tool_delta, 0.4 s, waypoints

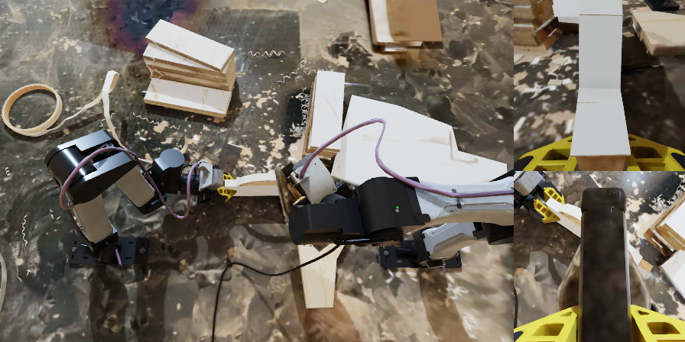R 98 681 234, -29 80 53, 81 -10 58, 26. L -75 919 342, 96 29 1, 1 1 -100, 16. Camera 962, -1 92 39, 100 1 0

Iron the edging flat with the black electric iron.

R539471515507505505474 L500500499499500501484
